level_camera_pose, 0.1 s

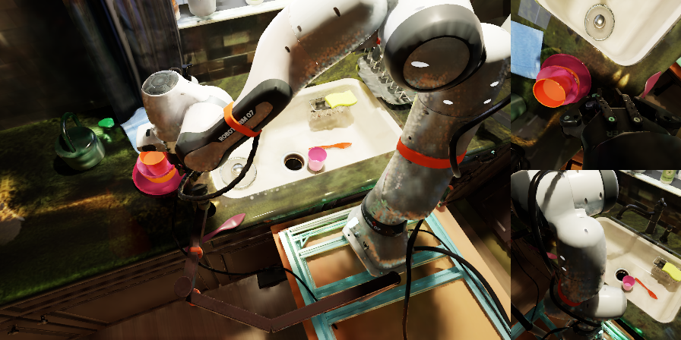R -197 717 436, -5 100 1, 80 5 -60, 35. Camera 825, 0 84 54, 100 0 0
R451679359495600501580505440035

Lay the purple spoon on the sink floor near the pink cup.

R457681353492600499573506432043
